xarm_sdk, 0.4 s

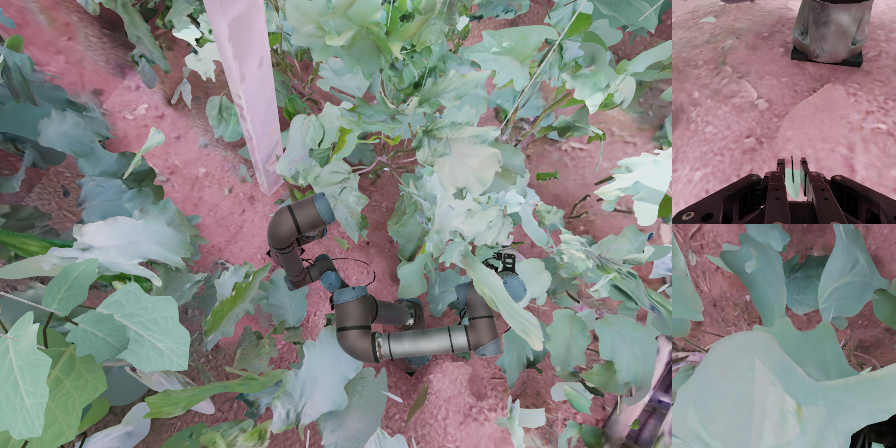R 374 -428 434, 50 -1 -86, 0 100 -1, 88. L 23 -89 17, 14 -51 -85, -98 -21 -3, 19. Camera -280 -187 1758, 29 24 -92, 64 -77 0
right.set_servo_cartesian([373.9, -428.1, 434.3, -179.5, 30.3, -179.6])
right.set_gripper_position(850)
left.set_servo_cartesian([23.2, -89.0, 17.2, -177.8, -31.6, -79.2])
left.set_gripper_position(185)

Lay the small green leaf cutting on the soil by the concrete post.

left.set_servo_cartesian([23.3, -88.5, 28.9, -177.9, -31.6, -79.2])
left.set_gripper_position(182)
